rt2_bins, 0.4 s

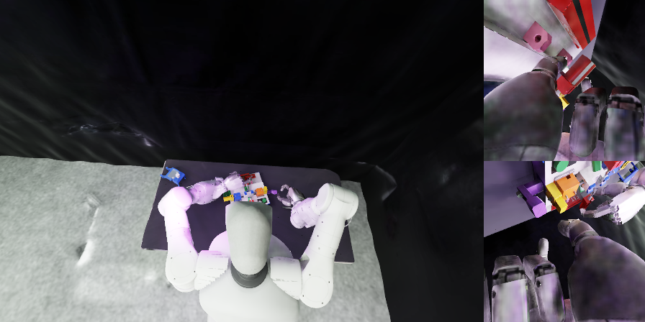R 461 -169 151, 37 60 -71, -86 51 -2, 26, tips -39 -77 199, -35 -109 197, -18 -75 99, 1 -78 91, 19 -87 80. L 550 33 95, 64 -44 -64, 24 -67 70, 35, tips -45 74 198, -43 117 198, -17 75 101, 3 76 93, 21 82 84. Camera -86 36 1324, 53 2 -85, 8 -100 2

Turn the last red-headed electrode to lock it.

0 128 128 128 128 128 128 182 128 128 128 128 128 128 128 128 128 128 128 128 128 128 128 128 129 127 166 140 129 153 128 128 128 128 128 128 128 128 128 128 128 128 128 128 128
